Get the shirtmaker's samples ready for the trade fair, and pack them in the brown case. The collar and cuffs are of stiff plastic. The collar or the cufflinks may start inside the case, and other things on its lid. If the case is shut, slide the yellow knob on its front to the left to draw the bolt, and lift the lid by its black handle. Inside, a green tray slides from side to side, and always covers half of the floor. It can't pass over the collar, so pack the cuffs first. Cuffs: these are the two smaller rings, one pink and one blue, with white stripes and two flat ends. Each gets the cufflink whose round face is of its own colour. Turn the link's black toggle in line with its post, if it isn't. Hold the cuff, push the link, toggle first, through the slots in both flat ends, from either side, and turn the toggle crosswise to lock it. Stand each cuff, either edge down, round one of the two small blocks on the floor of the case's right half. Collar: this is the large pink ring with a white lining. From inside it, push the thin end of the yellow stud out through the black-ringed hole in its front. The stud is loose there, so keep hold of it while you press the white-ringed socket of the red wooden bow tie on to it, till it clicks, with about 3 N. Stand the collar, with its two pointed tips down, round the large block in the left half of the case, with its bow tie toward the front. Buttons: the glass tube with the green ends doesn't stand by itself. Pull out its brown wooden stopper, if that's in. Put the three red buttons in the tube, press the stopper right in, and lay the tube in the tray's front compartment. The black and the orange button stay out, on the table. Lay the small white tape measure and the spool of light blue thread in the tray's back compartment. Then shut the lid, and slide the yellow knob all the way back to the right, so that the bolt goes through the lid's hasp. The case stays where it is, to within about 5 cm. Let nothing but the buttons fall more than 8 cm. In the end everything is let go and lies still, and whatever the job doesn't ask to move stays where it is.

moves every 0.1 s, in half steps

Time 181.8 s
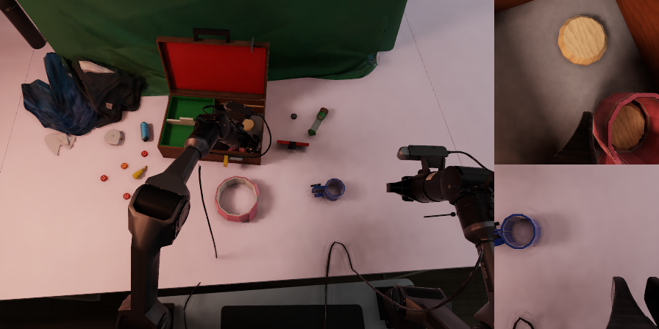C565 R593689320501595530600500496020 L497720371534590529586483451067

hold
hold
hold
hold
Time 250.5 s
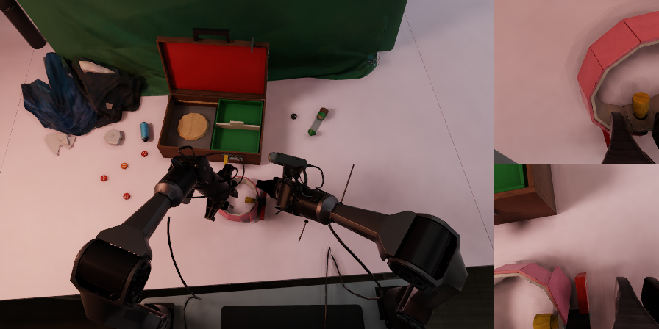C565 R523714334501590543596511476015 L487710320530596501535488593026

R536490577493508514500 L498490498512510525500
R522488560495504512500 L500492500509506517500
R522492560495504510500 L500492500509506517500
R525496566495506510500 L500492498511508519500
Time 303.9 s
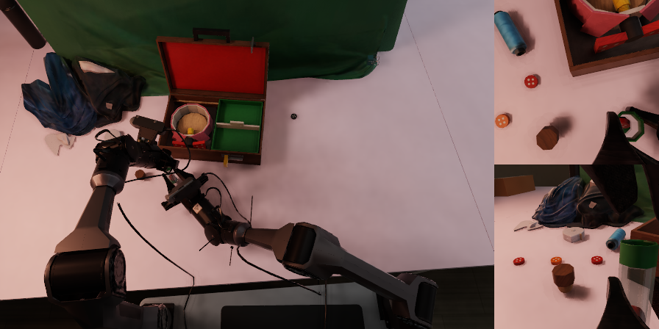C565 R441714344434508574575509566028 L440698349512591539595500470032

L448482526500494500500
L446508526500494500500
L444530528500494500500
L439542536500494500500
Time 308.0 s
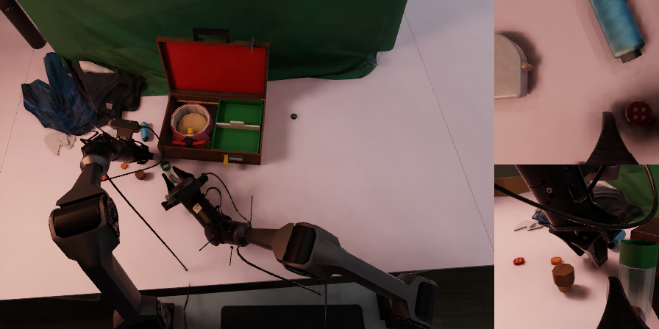C565 R441714344434508574575509566028 L416725364508592540598499482038

L507514511
L507516511
L507514509
L508508505
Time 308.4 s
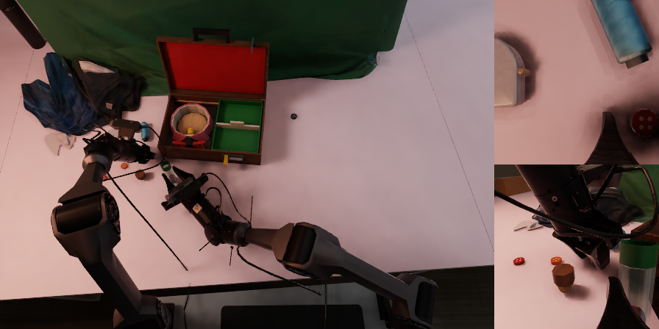C565 R441714344434508574575509566028 L416727365508591540598500482038

L508504503
L508504501
L508506501
L508506501
L508506501
L508506499
L508504499
L506504498
L506506498
L506506498
L506504498
L506504498
L506504498
L506504498
L506504498
L506504498
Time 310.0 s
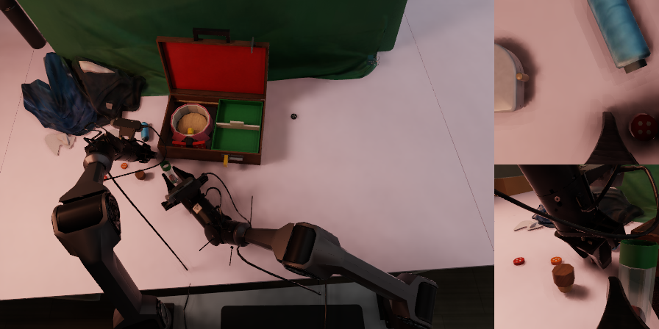C565 R441714344434508574575509566028 L417727366508591541598500482038

L504504496
L502504496
L502504496
L502504496
L502504496
L502504496
L502504496
L502504496
L502504496500498500494
L502504496500500500494
L500504496500498500488
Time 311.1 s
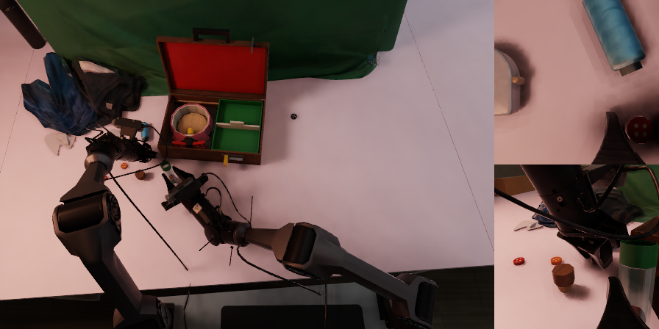C565 R441714344434508574575509566028 L418727366508591541598500481031

L498504496498498500488
L496504496498498500488
L496504496498498500488
L494504494498498500489
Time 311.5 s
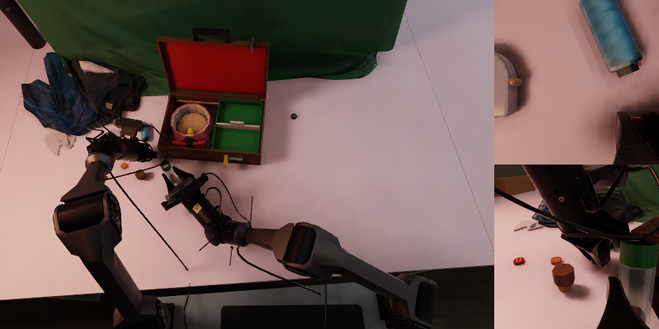C565 R441714344434508574575509566028 L418727366508591541598500481017

L494504494498498500490
L494504494498498500494
L494504494498498500494
L494504494498498500494
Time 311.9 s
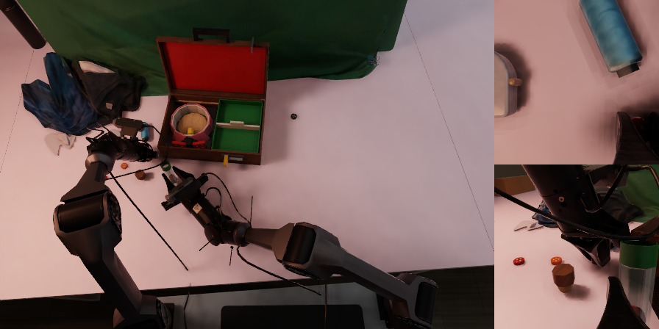C565 R441714344434508574575509566028 L418727366508591541598500481018

L494504494498498500504
L496490494
L498478494
L509446487500504500500
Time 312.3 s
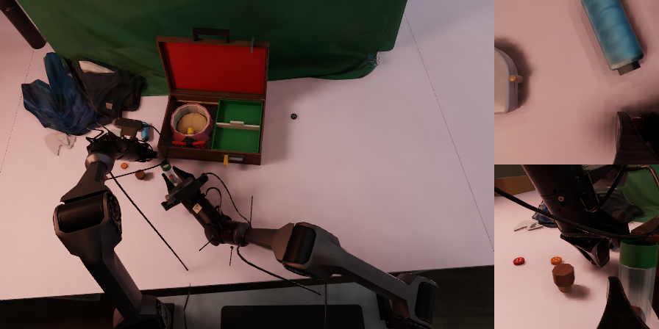C565 R441714344434508574575509566028 L418726365508591540598499482018

L519414481500506500500
L538390471504510500500
L551382462504512500500
L570390451504516500500
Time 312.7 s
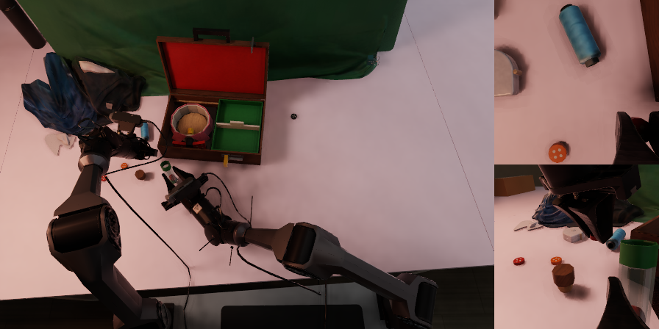C565 R441714344434508574575509566028 L423711360510591540597499477018

L578402444502516500500
L574428443500516500500
L564450451500514500500
L553466460502512500500
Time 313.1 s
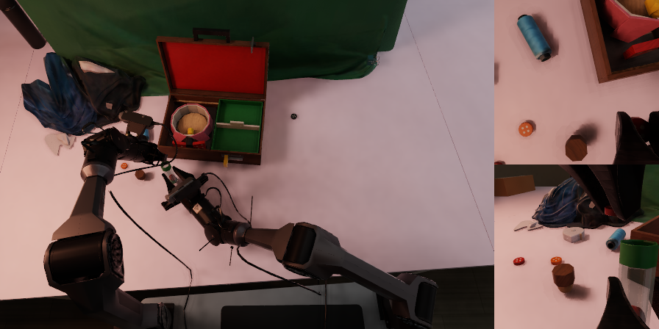C565 R441714344434508574575509566028 L434701352513591538595499469018

L543474467502510500500
L527480482502506500500
L521490486
L517498487502504500500
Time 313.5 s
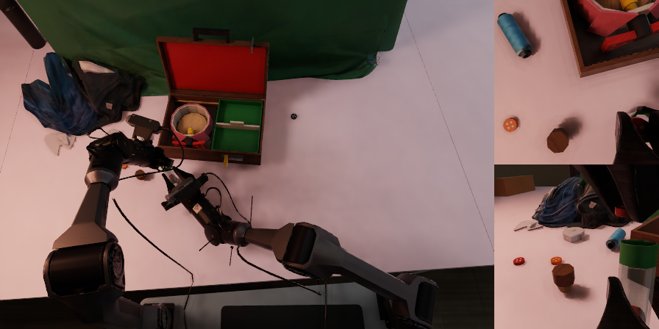C565 R441714344434508574575509566028 L439700348515592537594499466018

L517500487
L517498493506504500500
L514494499508504501500
L510494503508504501500
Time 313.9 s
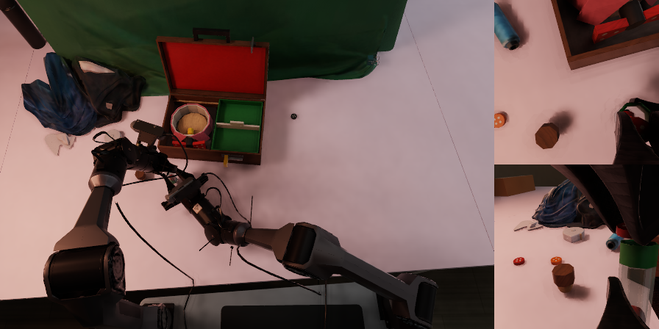C565 R441714344434508574575509566028 L440702346515592535594499465018

L508496507508502501500
L506498506508502501500
L505494508508502499500
L505490508506502498500
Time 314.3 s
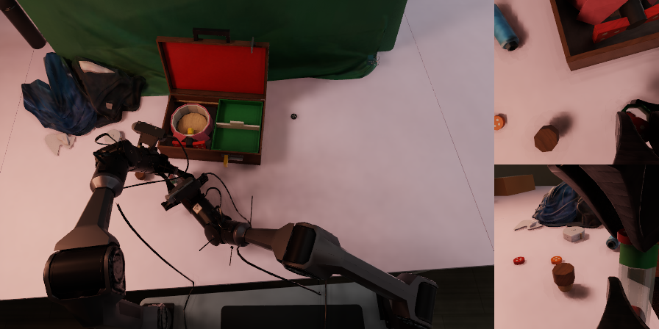C565 R441714344434508574575509566028 L441704346515592537593499464018

L506490506
L504490504
L506490504
L504490504
L504490504
L504490504
L504490504
L504490504
L504490504
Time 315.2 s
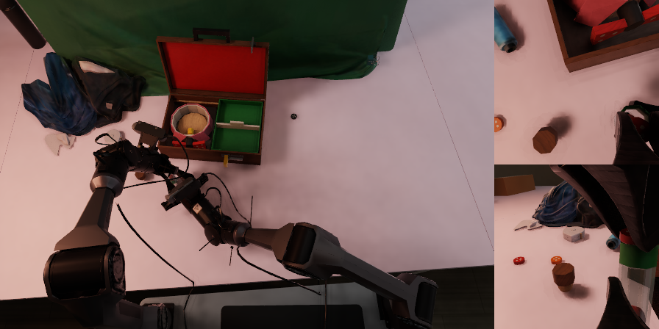C565 R441714344434508574575509566028 L441703346515592537593499464018

L504492504
L502492504
L502494504
L502494502
L502494504
L502494504
L502494502
L502494502
L502494502
L502494504
L502494502
L502494502
L502494502
L502496502
L502496502
L504494504
L506492504
L506494504
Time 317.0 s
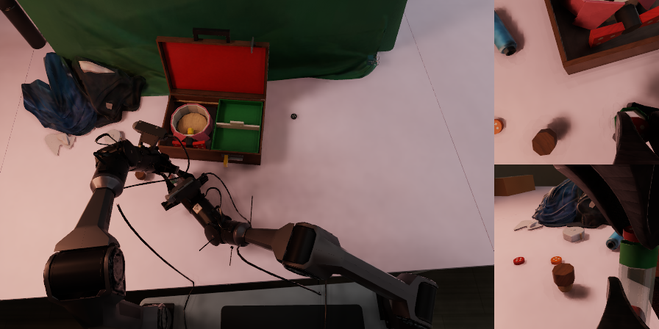C565 R441714344434508574575509566028 L442703346516591538593499464017

L504492504
L502492504
L500494504
L500494506
L500494506
L500492506
L500492504
L500492504
L500494504
L500494506
L500492506
L500492504
L500494504
L500494504
L500492506
L500492506
L500494504
L500492504
L500492506
L500494506
L500494504
L500492504
L500492504
L500494504
L500492506500498500516
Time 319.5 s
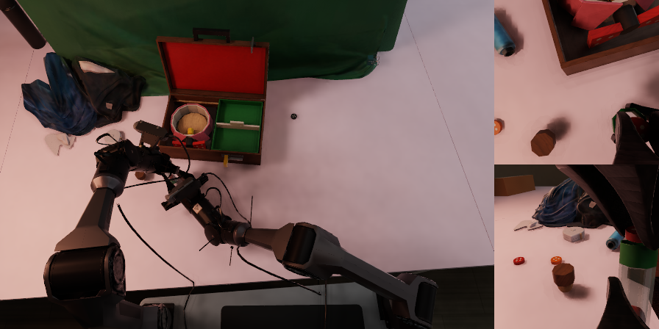C565 R441714344434508574575509566028 L442703346516591538593499463020

L500492506500498500516
L500492504500500500510
L500494504
L500496502
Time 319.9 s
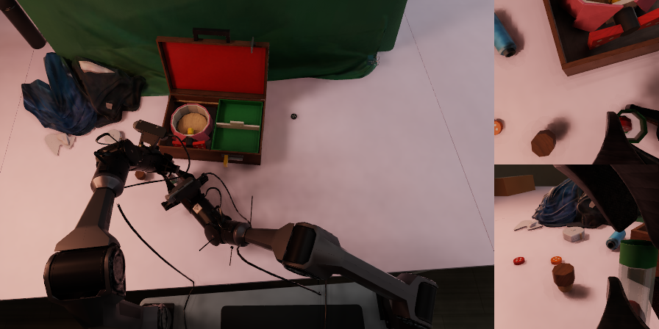C565 R441714344434508574575509566028 L442702347516591538593499464032

L500496502
L500496502
L500496502
L500496502
L500496502
L498488502
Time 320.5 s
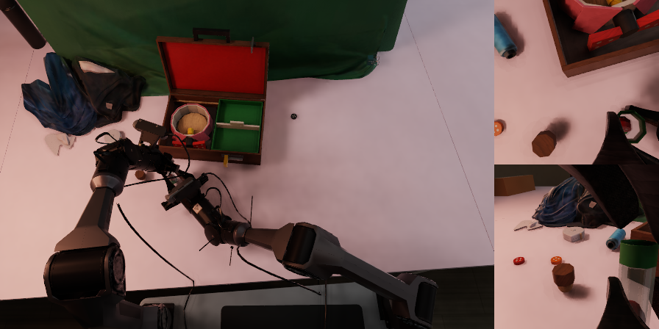C565 R441714344434508574575509566028 L442702347516591538593499464032

L496478500
L468476498498494502500
L438478493496486502500
L416490492494482502500
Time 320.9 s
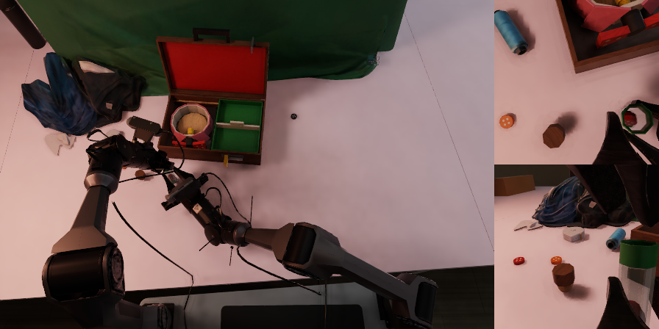C565 R441714344434508574575509566028 L437699347515592537594499466032

L408504491494482502500
L410514491494484502500
L411526489492484503500
L413530490492484503500
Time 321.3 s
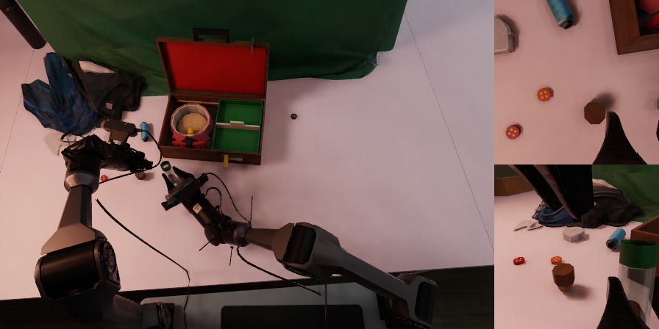C565 R441714344434508574575509566028 L423700346510593535597498477032

L413530490492484501500
L412534492492486501500
L414536492494486502500
L416538492494486504500
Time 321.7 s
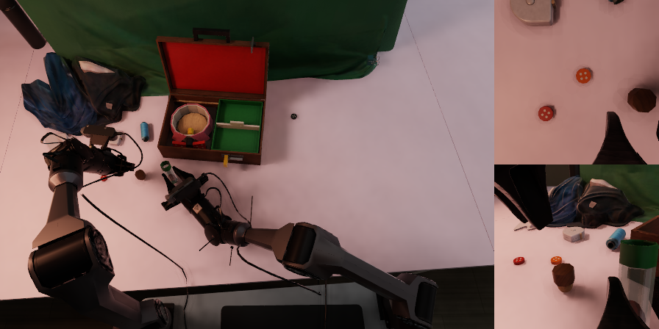C565 R441714344434508574575509566028 L409706344507594532599498486032

L420540492494486504500
L426536495496488504500
L436530497496490504500
L446526498498492504500
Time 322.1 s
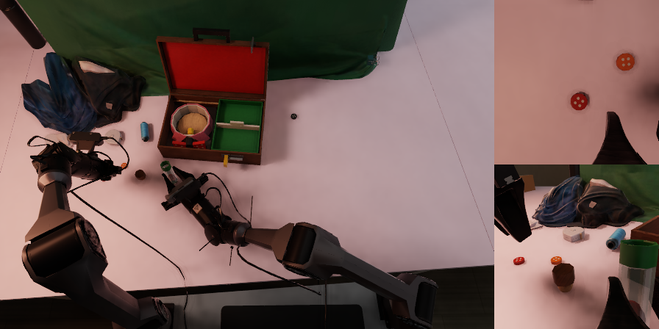C565 R441714344434508574575509566028 L399711343504596529600498492032

L456522499498494504500
L470514500
L474512500500496502500
L474510500
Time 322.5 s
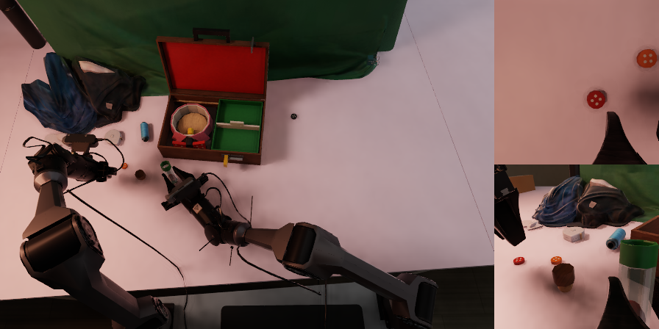C565 R441714344434508574575509566028 L395714342504596528600498495032

L474512500
L474512500500496502500
L476512502
L476512502
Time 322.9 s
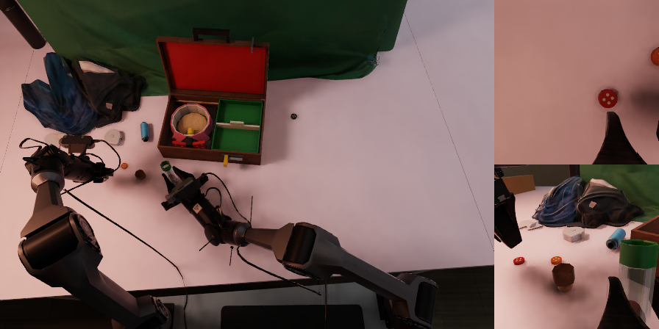C565 R441714344434508574575509566028 L392715342503596527600498496032

L480510501500496504500
L484508501
L488504501
L490502501
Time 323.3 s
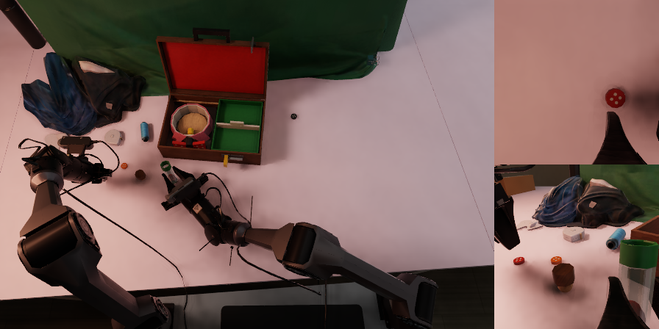C565 R441714344434508574575509566028 L391716342502596527600499496032

L490502501
L492502501
L492504501
L492504501
L492502501
L492504501
L492504501
L490502501
L490502501
L492502501
L492504501
L492504501
L492504499
L492504499
L492502501
L492502501
L492504501
L492504499
L492504499
L492504501
L492504501
L492502499
L492518503502500500506
L491532507502502500506
L491542509
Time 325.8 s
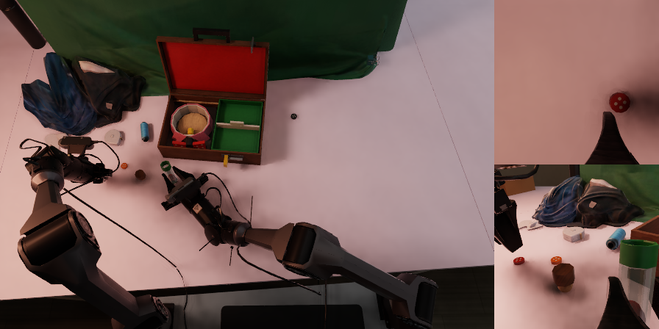C565 R441714344434508574575509566028 L390718343502596528600499495038

L493542510
L496538506
L498532504
L500526502500500500500
